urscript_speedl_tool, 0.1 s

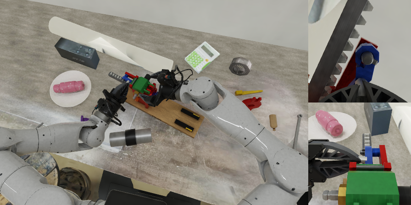R -21 767 391, -75 52 40, 47 0 88, 89. L -122 830 434, 51 -2 86, -41 -88 22, 11. Camera 965, 0 92 39, 100 0 0

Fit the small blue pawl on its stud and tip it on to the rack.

speedl(in_tool([0.000, 0.000, 0.000, 0.00, 0.00, 0.00]), a=5) # right
rq_move(1) # right
speedl(in_tool([0.001, -0.012, 0.001, 0.04, 0.01, 0.48]), a=5) # left
rq_move(255) # left
